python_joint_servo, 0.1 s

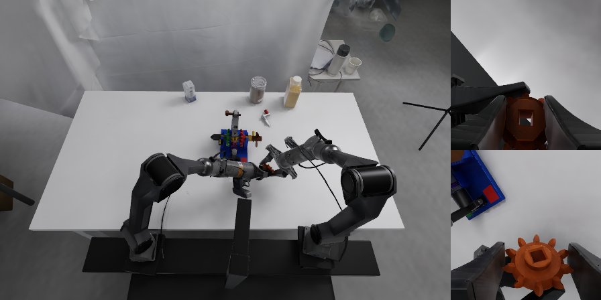R joints 21 94 -42 48 46 6, 267 -152 75, 10 55 -83, -55 -66 -51, 56. L joints -50 113 -59 58 -30 90, 247 -135 72, 16 -83 -53, 54 52 -66, 30. Camera -173 38 927, 52 -2 -85, -1 -100 2
right.servo_j([0.368, 1.647, -0.735, 0.832, 0.803, 0.101])
right.gripper.move(0.056)
left.servo_j([-0.876, 1.975, -1.024, 1.015, -0.517, 1.573])
left.gripper.move(0.030)

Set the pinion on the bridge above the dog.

right.servo_j([0.368, 1.647, -0.735, 0.833, 0.803, 0.099])
right.gripper.move(0.015)
left.servo_j([-0.876, 1.974, -1.025, 1.018, -0.515, 1.570])
left.gripper.move(0.000)
